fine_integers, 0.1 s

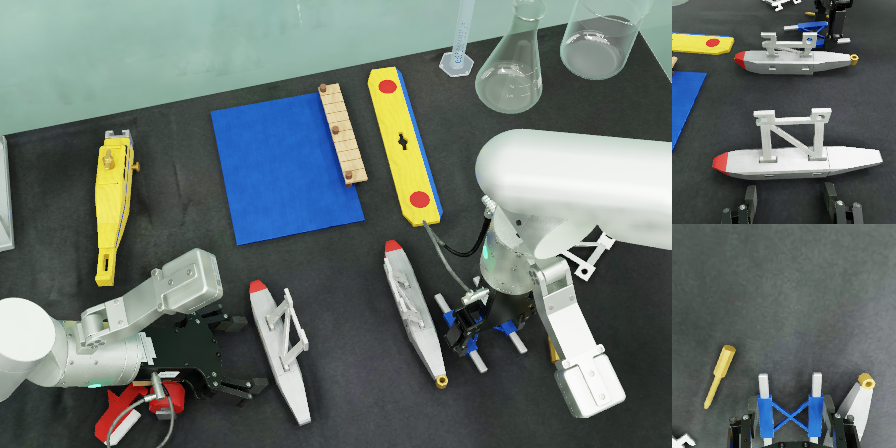R 413 -174 30, 0 0 -100, -21 98 0, 60. L 450 79 18, 9 -76 -65, -99 -12 0, 65. Camera 98 64 821, 51 -12 -85, -23 -97 0
41267,-17375,3025,3378,-31226,71,6032,45047,7934,1822,18253,-16116,8437,6499

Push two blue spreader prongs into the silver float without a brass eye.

41406,-17403,3545,3391,-31287,42,2004,45032,7943,1810,18252,-16105,8447,6364
